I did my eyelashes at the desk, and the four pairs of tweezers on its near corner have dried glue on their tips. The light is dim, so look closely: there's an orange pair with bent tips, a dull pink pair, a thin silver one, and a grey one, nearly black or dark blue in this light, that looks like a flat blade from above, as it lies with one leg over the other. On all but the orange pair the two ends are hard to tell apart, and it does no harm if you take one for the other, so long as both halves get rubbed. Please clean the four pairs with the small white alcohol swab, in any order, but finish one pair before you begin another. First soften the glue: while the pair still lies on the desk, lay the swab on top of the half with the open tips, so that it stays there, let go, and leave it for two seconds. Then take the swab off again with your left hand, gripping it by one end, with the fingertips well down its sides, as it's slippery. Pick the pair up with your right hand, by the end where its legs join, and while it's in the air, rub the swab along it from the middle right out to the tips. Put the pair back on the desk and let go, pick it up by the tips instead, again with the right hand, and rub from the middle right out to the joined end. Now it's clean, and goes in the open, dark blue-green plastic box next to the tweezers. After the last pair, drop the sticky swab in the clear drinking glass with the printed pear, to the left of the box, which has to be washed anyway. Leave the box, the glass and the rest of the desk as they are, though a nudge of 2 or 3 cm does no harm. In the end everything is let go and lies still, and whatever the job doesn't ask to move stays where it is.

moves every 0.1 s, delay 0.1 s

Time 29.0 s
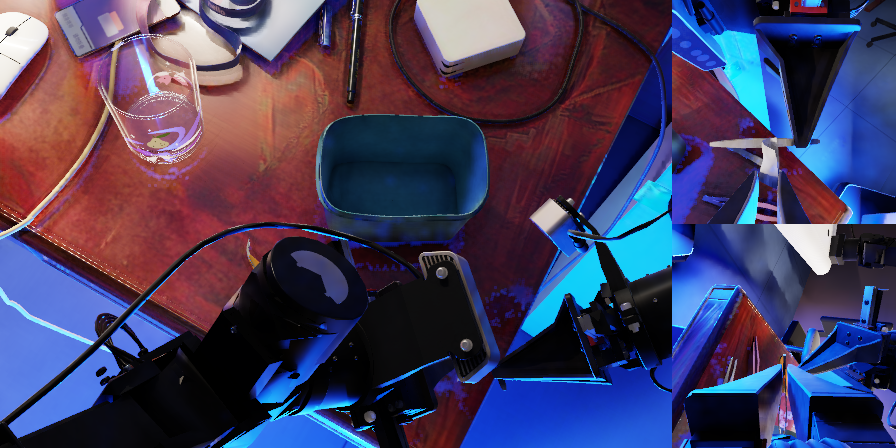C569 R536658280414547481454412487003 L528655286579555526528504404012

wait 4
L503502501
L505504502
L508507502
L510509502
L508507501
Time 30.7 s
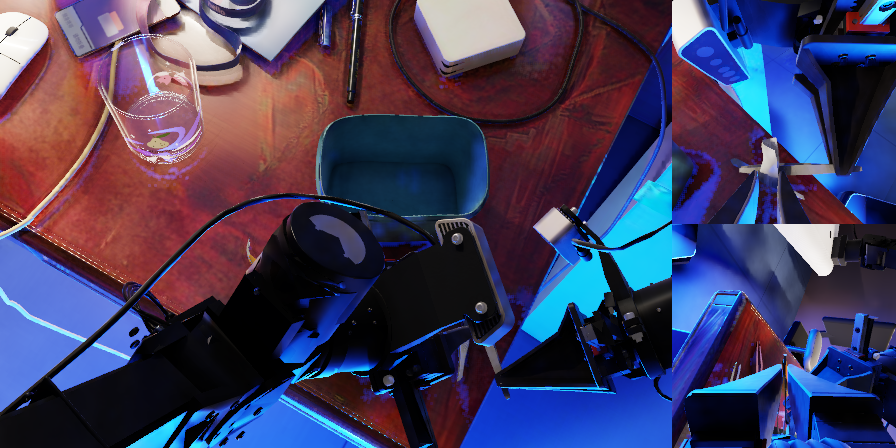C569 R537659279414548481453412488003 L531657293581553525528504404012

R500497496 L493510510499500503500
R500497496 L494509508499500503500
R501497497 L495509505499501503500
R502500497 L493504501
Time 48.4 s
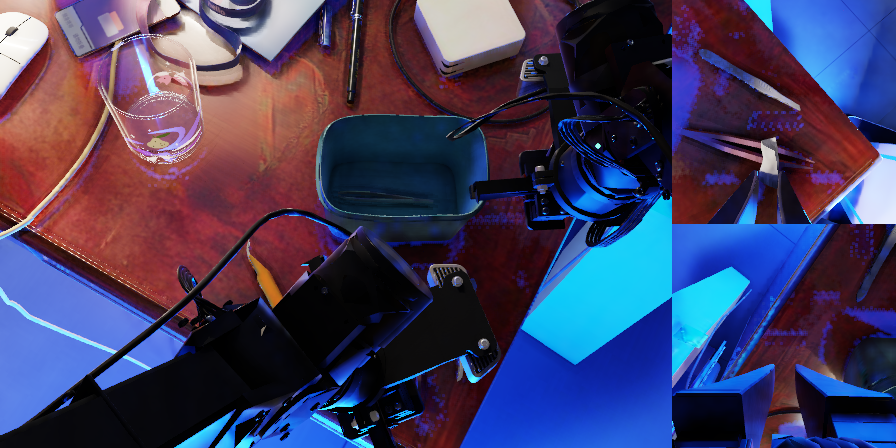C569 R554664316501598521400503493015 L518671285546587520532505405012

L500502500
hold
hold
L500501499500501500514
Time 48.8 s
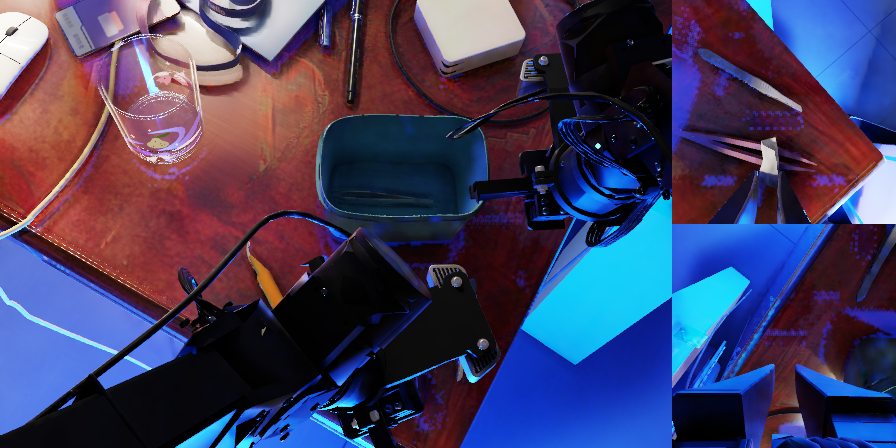C569 R554664316501598521400503493015 L518671285546587520532505406012

L500501499500501500511
L500501499500501500506
hold
hold
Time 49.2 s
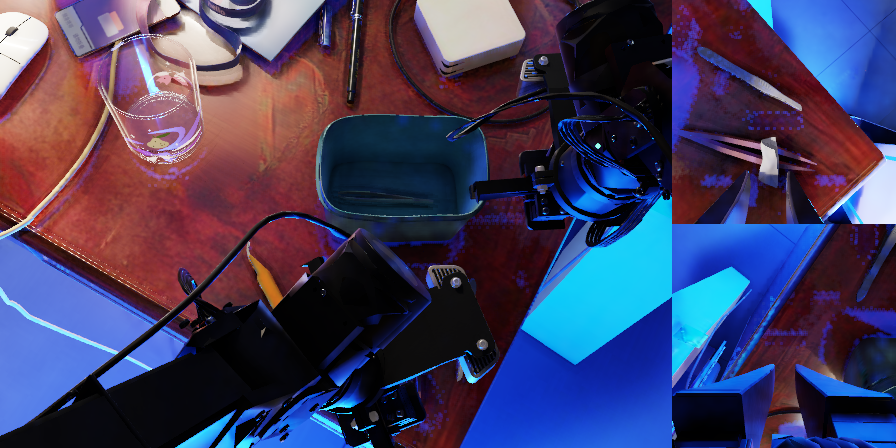C569 R554664316501598521400503493015 L518672285546587520532505405023

hold
L501494500
L500490500
L500488499
L500486499
L501489500
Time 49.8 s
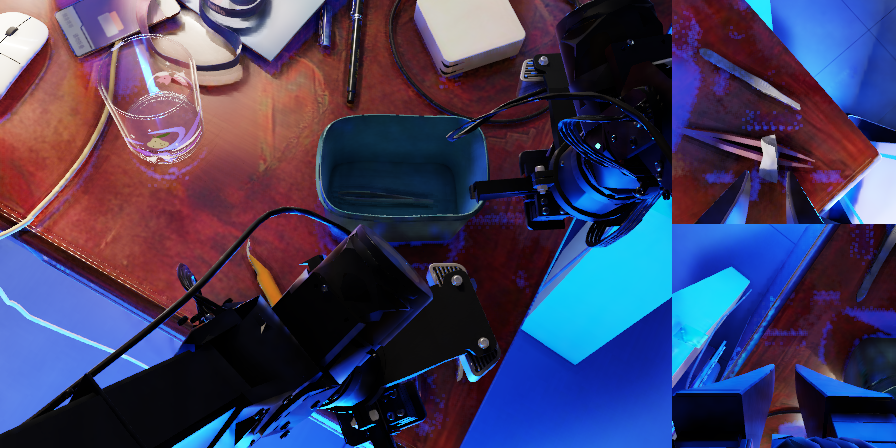C569 R554664316501598521400503493015 L518670285545587519532504405023

L501493500
L500496499
L500496499
L501496499
L501496500
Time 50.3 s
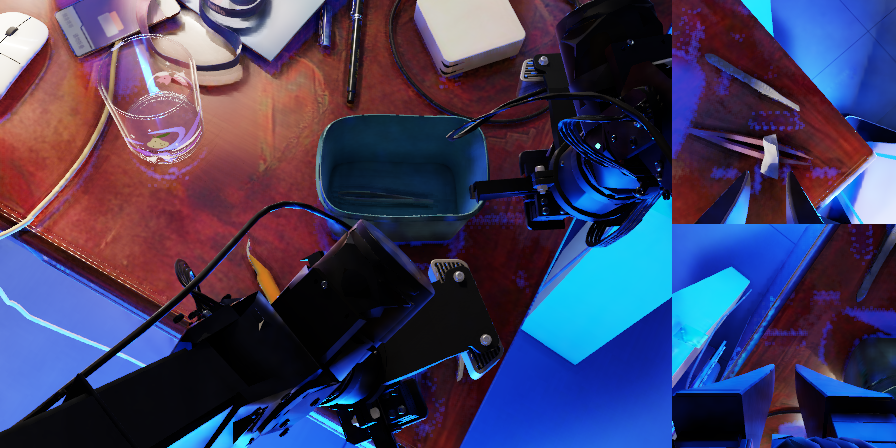C569 R554664316501598521400503493015 L518668285545587519532504405023

L500498500
hold
hold
hold
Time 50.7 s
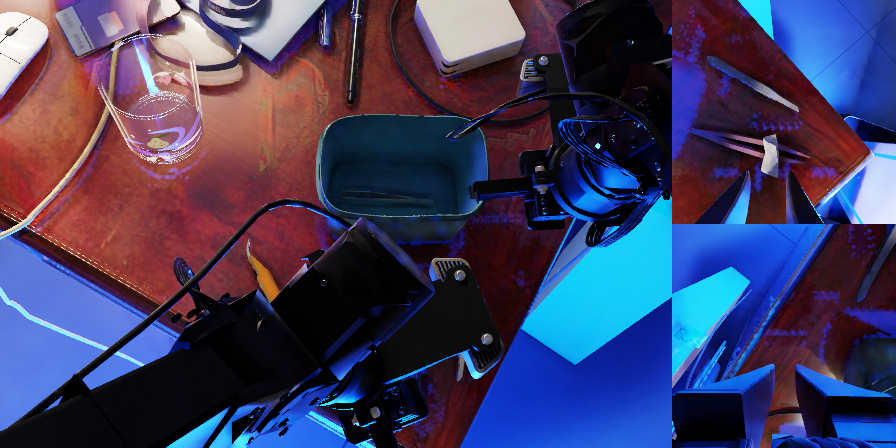C569 R554664316501598521400503493015 L518668285546587519532504405023

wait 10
L501502500
L501505501
L501508501
L501512500
L500513500
L500511500
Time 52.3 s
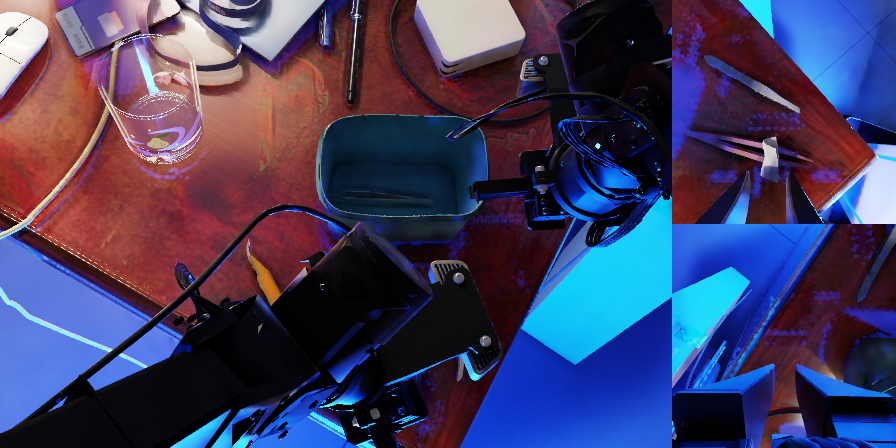C569 R554664316501598521400503493015 L518670285546587520532504405023

L501506500
L501505500
L500504500
L500504500
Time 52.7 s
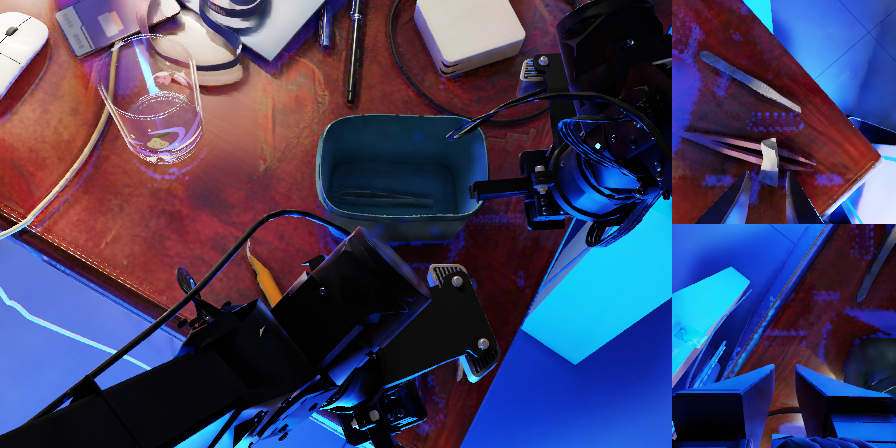C569 R554664316501598521400503493015 L518671285546586520532505405023

L500504500500499500495
L500504500500499500495
L499503501500499500492
L500501501500499500492
L500501500500500500493
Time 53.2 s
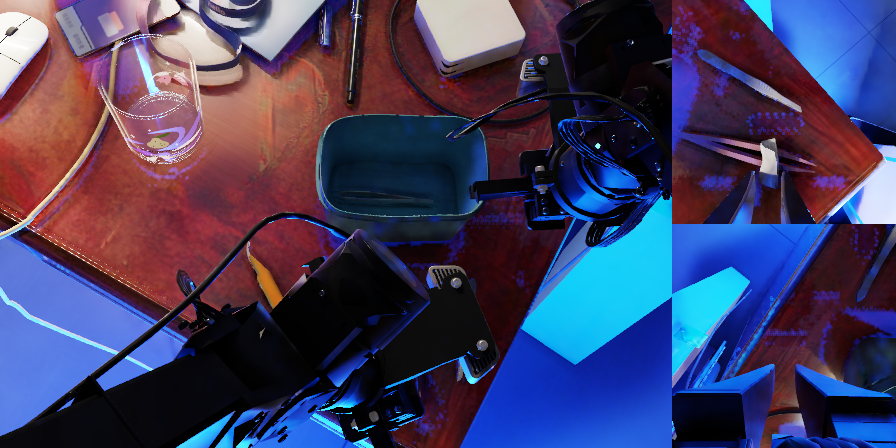C569 R554664316501598521400503493015 L519672285546586520532505405013

L499501500500500500494
L499501500500500500495
L500500500500500500495
R500500500501500500509 L500494500500500501506
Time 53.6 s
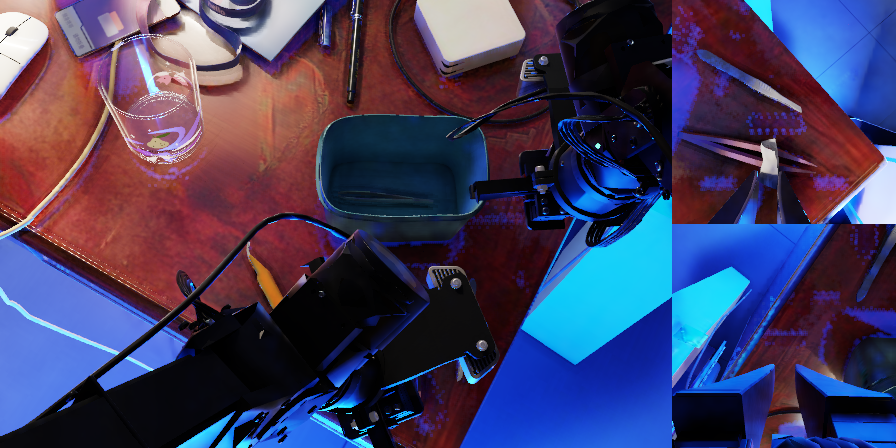C569 R554664316501598521400503493015 L519672285546586520532505405012

R500500500500500500509 L499488500
R500492499500500500505 L492485504501499498500
R500483499 L485483508502499496500
R492473493 L471486518504500491500
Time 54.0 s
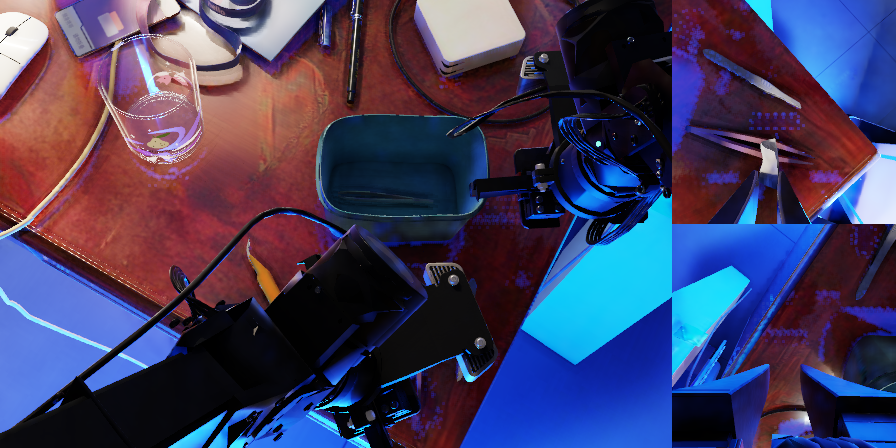C569 R554662316501598521400503493023 L516668286547586521534504406012

R484466487 L460490525505500487500
R469470478 L451490531507500484500
R461479472499500501500 L448488533509501482500
R456495468 L449487533510502481500
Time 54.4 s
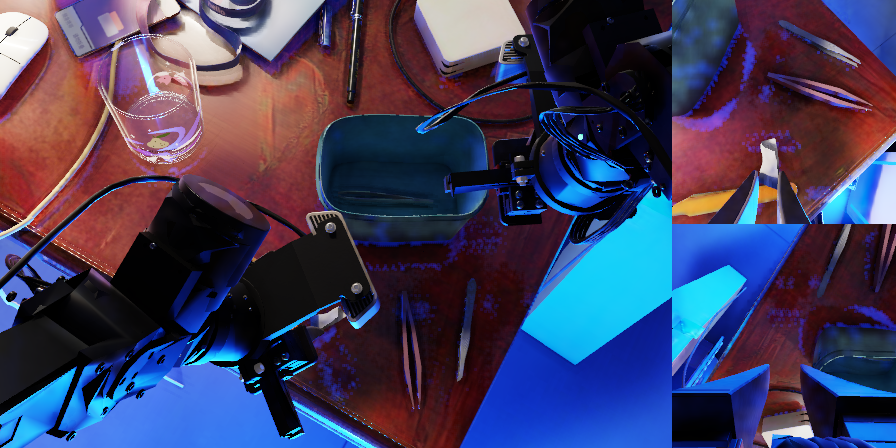C569 R542651310500598522400502491023 L496667297560575526538502407012

R455506468 L450487532510503482500
R461521473500501500500 L459488525509503485500
R465530479 L467489520508503487500
R480532490 L483493510505504492500
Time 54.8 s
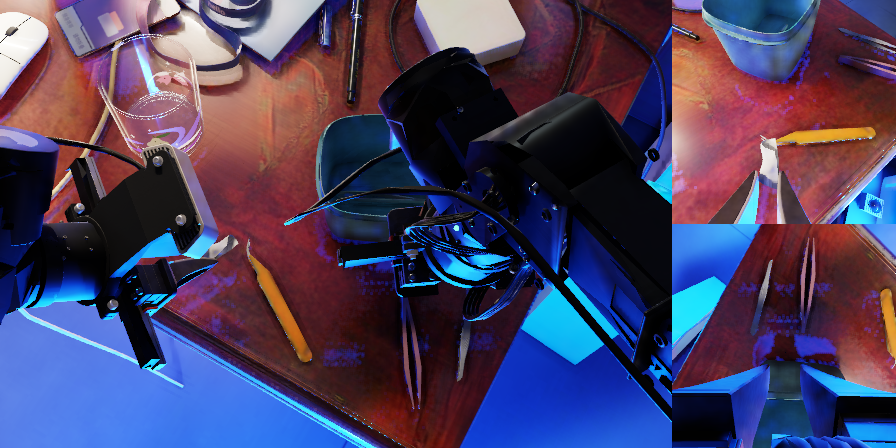C569 R526658299500598520401502490023 L479663309573559534539504408012

R489531497 L494496503502503495500
R498521501 L501497500501503497500
R500510502 L503497500501502498500
R500503502 L502497500
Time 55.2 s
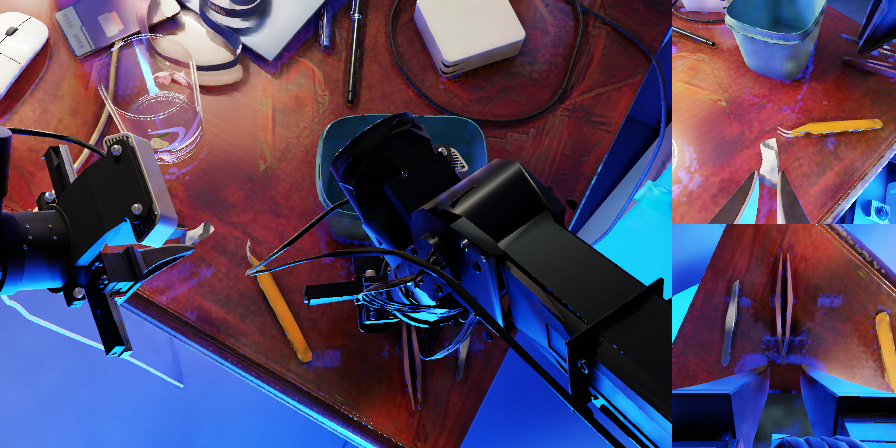C569 R523666298500598521400502491023 L477663310576557533538503407012

R501502501 L502496500
R501502500 L502496500
R501502500 L501497500
R501502500 L501497500
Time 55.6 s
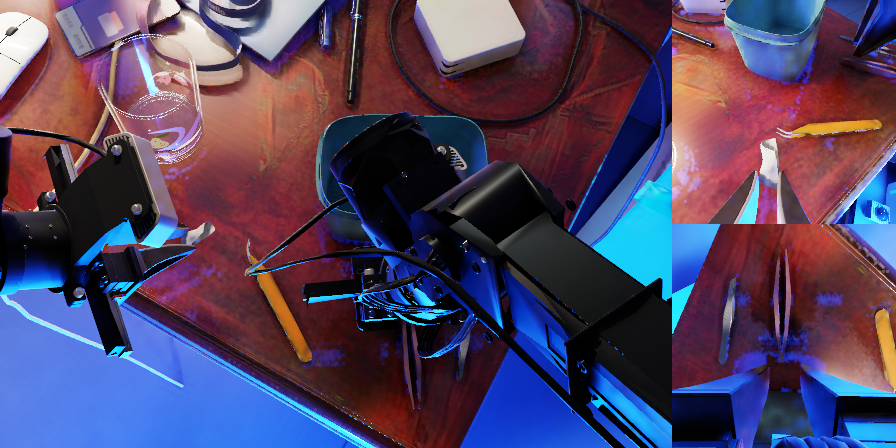C569 R523666298500598522400502492023 L477663310576556532537503407012

L501498500
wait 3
R501505500500502500500
R502510501500504500500
R502513501500504500500
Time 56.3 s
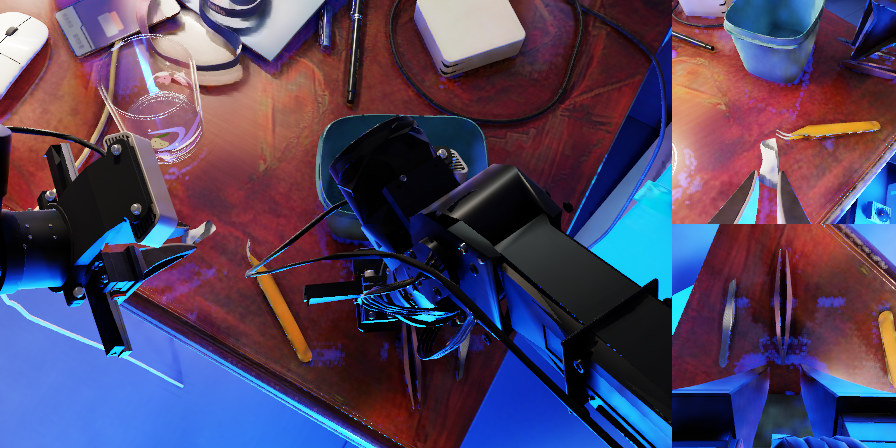C569 R524668298501598521400502494023 L477663310577556533537503407012

R501513501500503500500
R500510501
R499507501
R500503501
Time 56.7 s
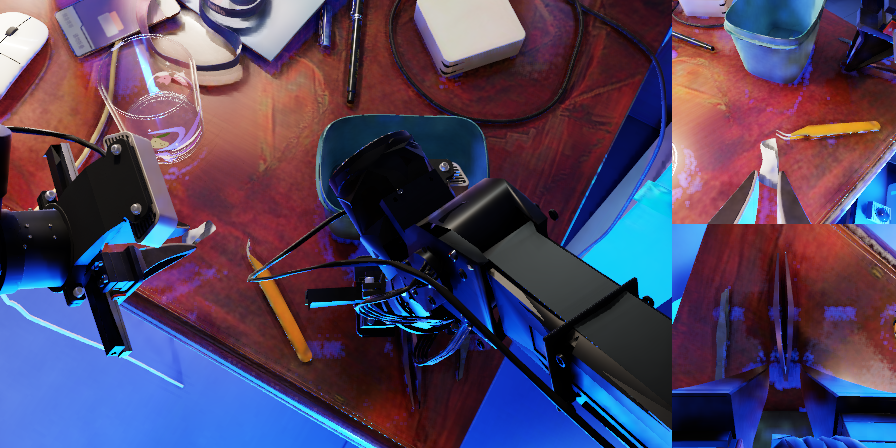C569 R524673298502598521400502496023 L477663310577556533537503407012

hold
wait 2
R500500501501500500495
R500500501501500500495
R500500500500500500492
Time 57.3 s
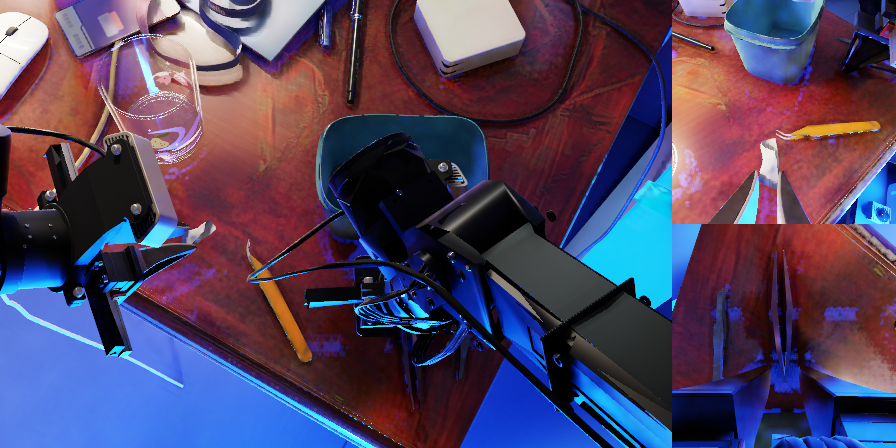C569 R523673298501598522400502496019 L477663310577555533537503407012

R501500499500500499492
R501500499500500499493
R501500499500500499494
R501500499499500500495
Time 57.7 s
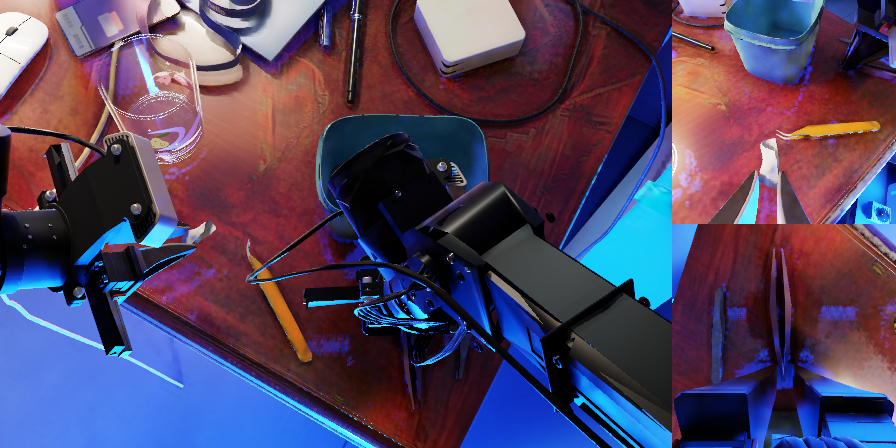C569 R523673298501597522400502496007 L477663310577555533537503407012

R501500499499500500495
R501500499499500500495
R500500499500500500495
R500500499500500500495
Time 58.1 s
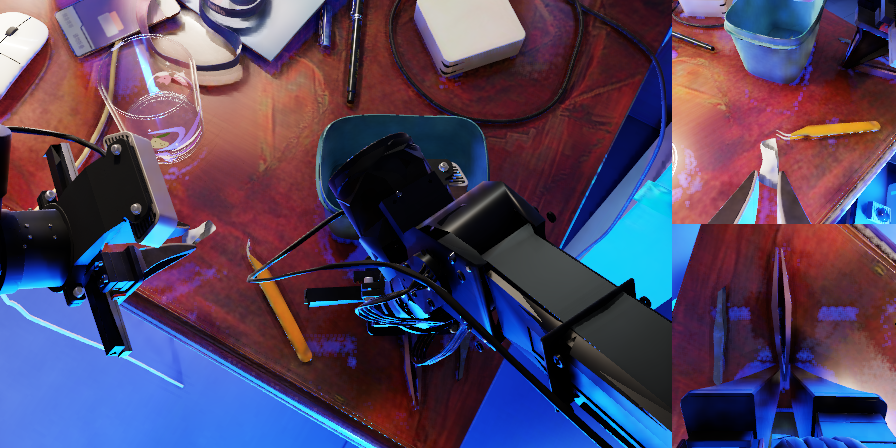C569 R524673298501597522400502496005 L477663310577555533537503407012

R500500500500500500506
R500494500 L508499498500502500500
R500487499 L516497496500503500500
R502480502500500509500 L534495491500507500500
R504473506501500519500 L546495487499509501500
R509474508500500534500 L557495484499510501500
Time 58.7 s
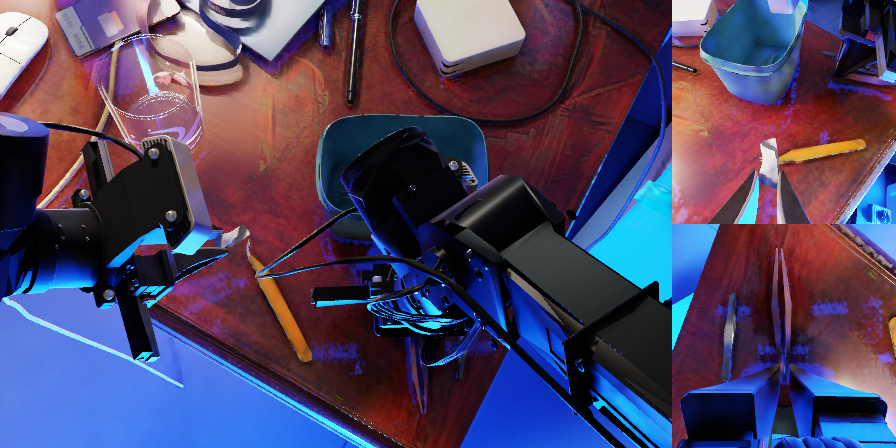C569 R526668297494598520400494498006 L490659307580553526527506404012

R510477509500499544500 L560496483498510502500
R508476510500498552500 L562496483498511502500
R507473511502497555500 L560496483498511502500
R504473509503497551500 L551498485498509503500
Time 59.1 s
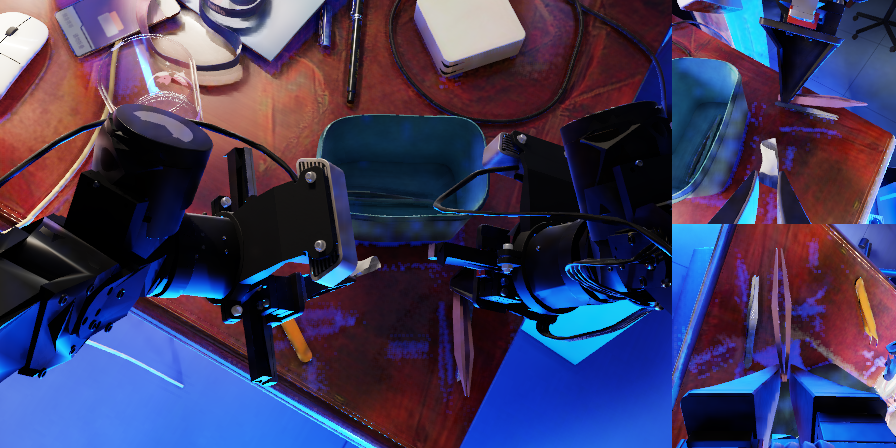C569 R533664299441578519421439504006 L515655299584553512510506401012

R503474508504497544500 L543499488498507503500
R499482505504496529500 L525502494498503503500
R497486503504497516500 L512506497498501503500
R495490502504497508500 L502507501498499502500
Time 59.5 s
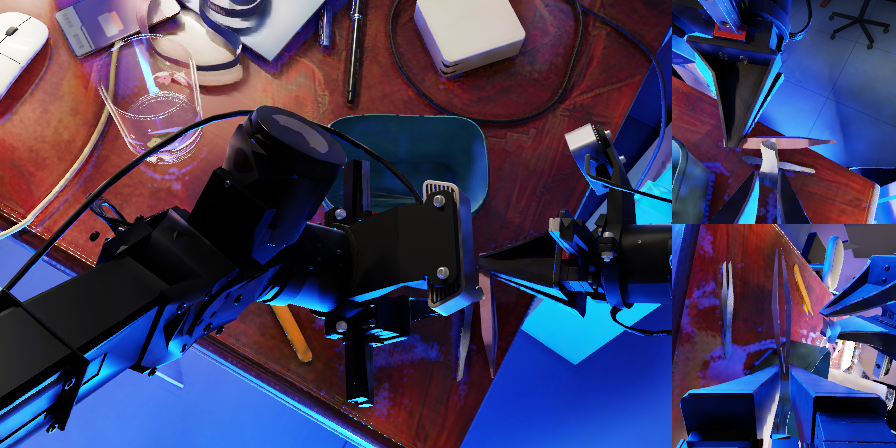C569 R534660301416551521449414503006 L527653295584554504501505400012

R496492502503498505500 L499506502
R497494501503499504500 L498505502
R497494502503499503500 L499505501
R497493502503498503500 L499505501
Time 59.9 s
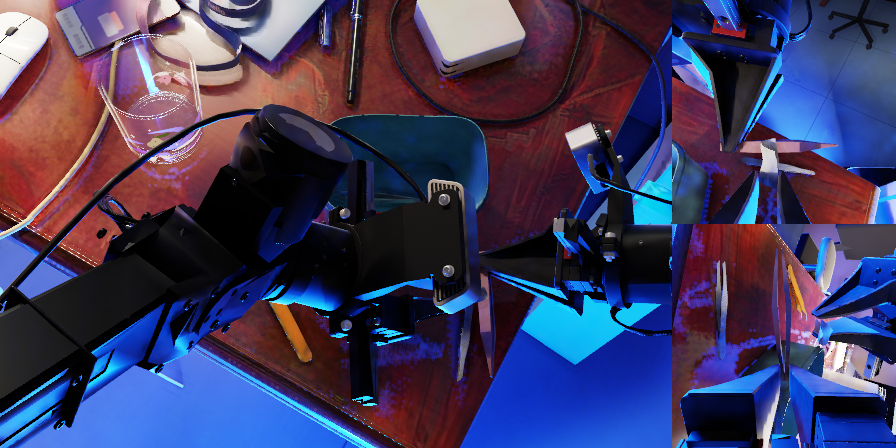C569 R534660301415549521450413502006 L527653295584554504502504400012

R498494501502499503500 L499506501
R499496500 L499505501
L499503501
hold
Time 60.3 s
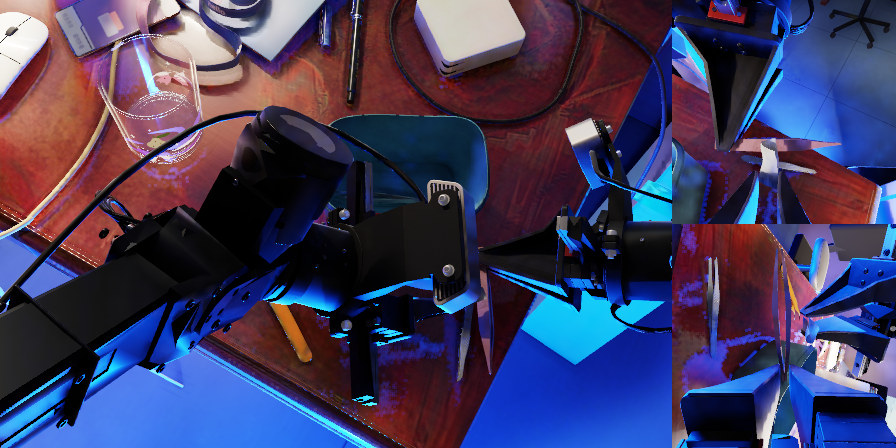C569 R533659302414547521452412500006 L527654295584555504502504400012

hold
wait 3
L503503500
L505506500
L509507501
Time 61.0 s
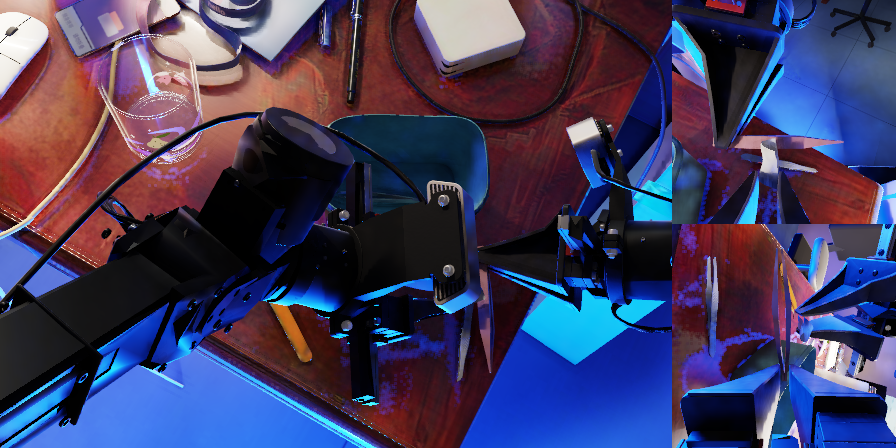C569 R533658302414547521452412500006 L527656295583556504503503400012

L512506502
R499500500 L510504501
R497498500 L506504499
R496496501 L504504495
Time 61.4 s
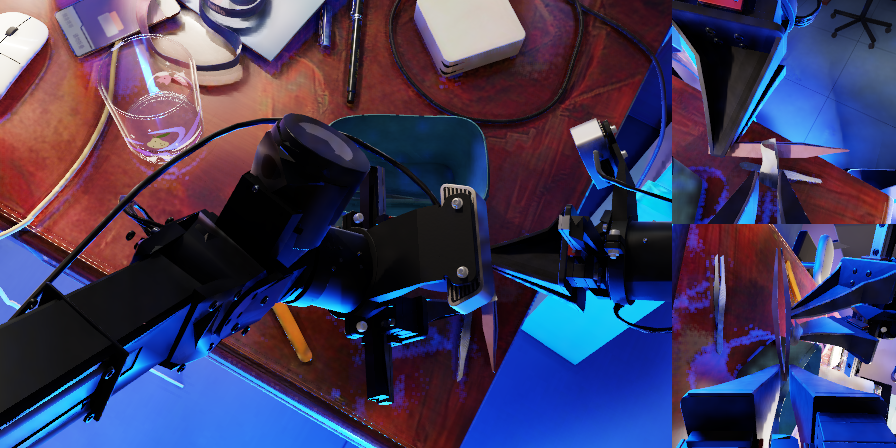C569 R534659302415549522450413501006 L530657296584554504503504400012

R496497502 L504504491
R496497503 L503505487
R496495503 L503504483
R497494504 L504505480
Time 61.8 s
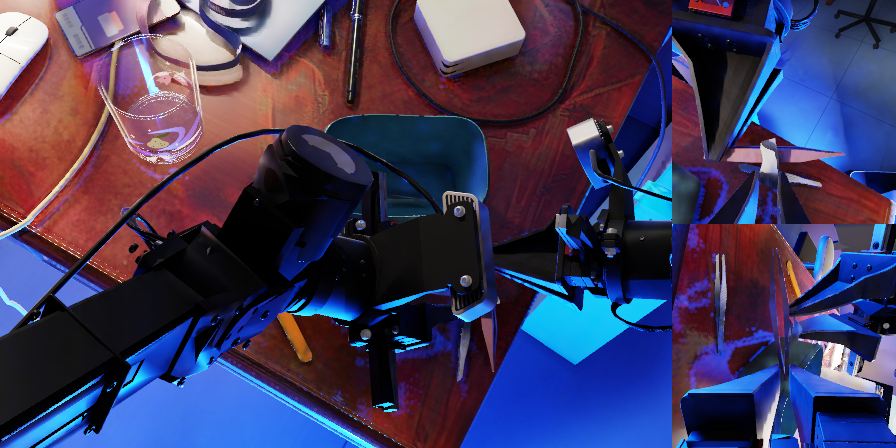C569 R534660303415549521450413501006 L531657294584554506504506400012

R498495505 L504507479
R498496505 L504508479
R498495505 L504509478498501502500
R498494504 L503509480498501503500
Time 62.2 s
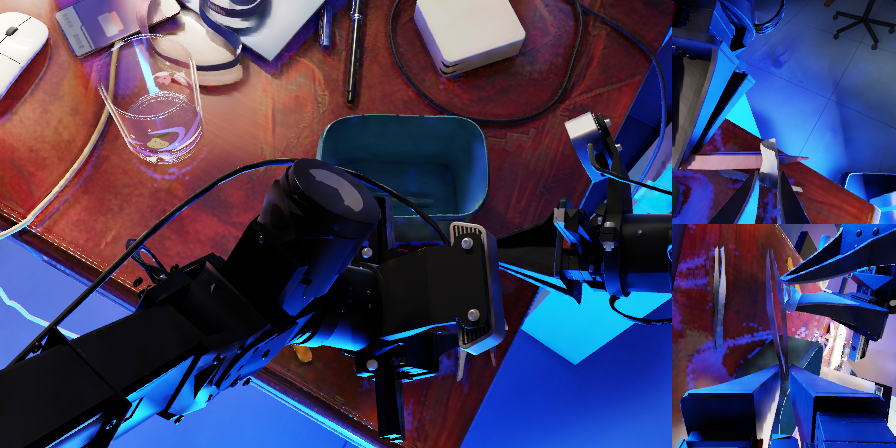C569 R534660304415549521450413500006 L532658288584553506503506400012

R498495504 L501509484498500503500
R498496503 L499507488
R498497502 L499504491
R496500500498500496500 L490499496
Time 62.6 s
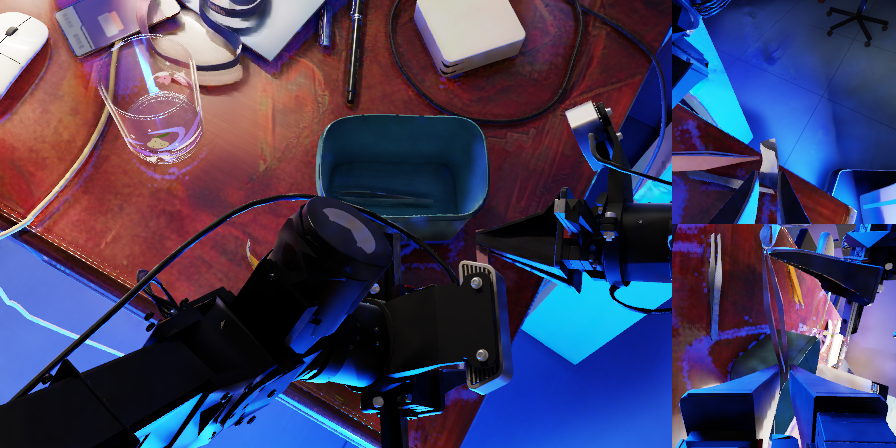C569 R533657305413545521453412498006 L532661283583556504503503400012

R497509501499501486500 L481493501
R494518499499503469500 L467491510501497500500
R492521499500505457500 L458494516501496501500
R489524498501506448500 L448498522501495502500
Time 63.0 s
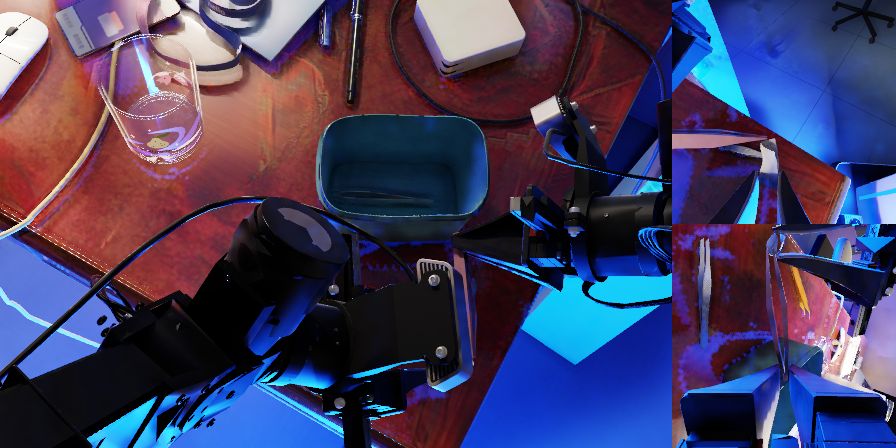C569 R528659304429568520431428498006 L521660286581558508508503400012

R492528498501507443500 L443500525501495502500
R496528497500507445500 L438501528500494503500
R501529497500508449500 L435501529500494503500
R510527499500507464500 L437501528500494503500
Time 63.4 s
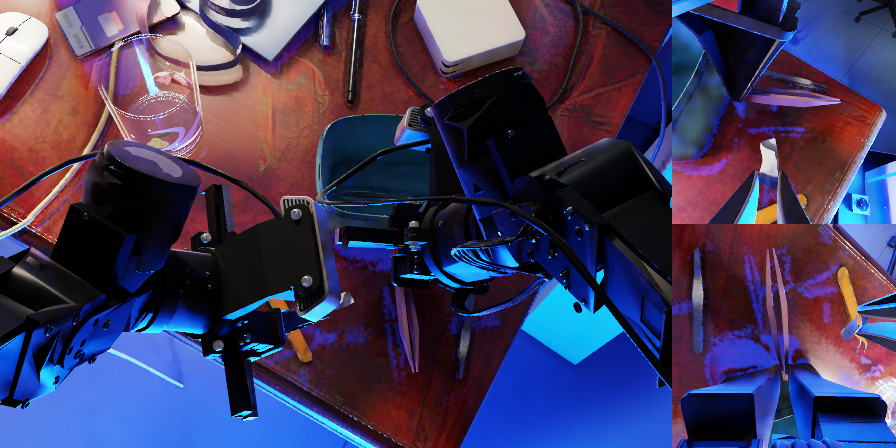C569 R520666303482596521402482499006 L497662299577562517519503402012

R513523501501505476500 L439501526500494503500
R516517505502504487500 L451499522501496502500
R514512506503503491500 L459500518500497502500
R511507505503502494500 L476500510
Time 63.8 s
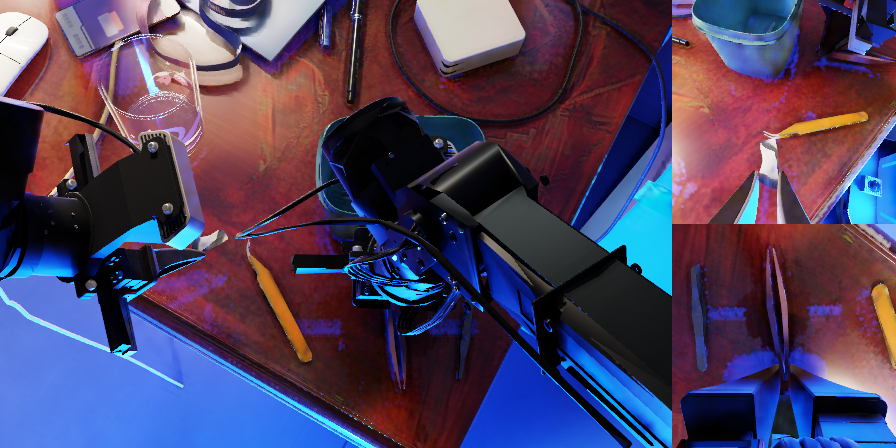C569 R520671302498598520400497502006 L475663310572565525529504404012

R510505505503502494500 L489499503
R510504504502502494500 L498498500
R511503504502502494500 L502498499
R511503505502502494519 L502497499
